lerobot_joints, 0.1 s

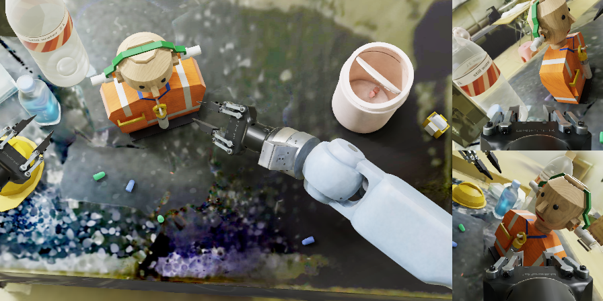R joints -34 52 -16 97 7 -16 -17, 580 -14 166, 65 63 -43, 75 -44 49, 31. L joints 44 -35 -5 -87 -18 2 30, 607 274 171, 72 -52 -46, -70 -56 -45, 40. Camera 160 19 1231, 30 -6 -95, -19 -98 0
{"right_j1.pos": -33.9, "right_j2.pos": 51.6, "right_j3.pos": -16.1, "right_j4.pos": 96.9, "right_j5.pos": 7.3, "right_j6.pos": -16.3, "right_j7.pos": -16.8, "right_grip.pos": 30, "left_j1.pos": 44.2, "left_j2.pos": -34.5, "left_j3.pos": -5.1, "left_j4.pos": -86.8, "left_j5.pos": -18.1, "left_j6.pos": 1.7, "left_j7.pos": 29.7, "left_grip.pos": 38}

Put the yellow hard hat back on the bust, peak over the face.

{"right_j1.pos": -44.2, "right_j2.pos": 59.6, "right_j3.pos": -11.8, "right_j4.pos": 95.4, "right_j5.pos": 13.1, "right_j6.pos": -17.0, "right_j7.pos": -6.3, "right_grip.pos": 31, "left_j1.pos": 51.1, "left_j2.pos": -35.9, "left_j3.pos": -10.1, "left_j4.pos": -78.6, "left_j5.pos": -28.8, "left_j6.pos": -4.0, "left_j7.pos": 30.3, "left_grip.pos": 39}
